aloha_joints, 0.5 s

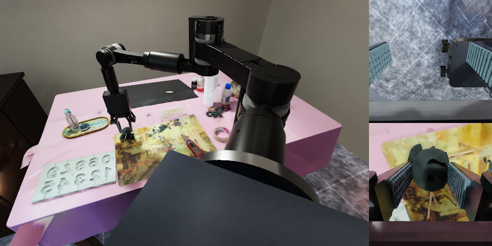R joints -1 48 -45 90 89 59, 602 -501 59, -1 0 -100, -83 -55 0, 44. L joints -21 6 -112 80 -108 151, 367 432 181, 0 1 -100, -1 -100 -1, 84. Torso joints 135. Base. Head -65 40. Camera 72 -51 642, 32 -68 -65, -91 -42 -1
[-0.360, 0.104, -1.959, 1.401, -1.893, 2.630, 1.00, -0.025, 0.837, -0.786, 1.574, 1.554, 1.038, 0.52, 0.135, 0.000, 0.000, 0.000, -1.136, 0.697]

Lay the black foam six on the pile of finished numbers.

[-0.360, 0.104, -1.959, 1.401, -1.893, 2.630, 1.00, -0.039, 0.838, -0.781, 1.573, 1.540, 1.035, 0.48, 0.135, 0.000, 0.000, 0.000, -1.135, 0.697]
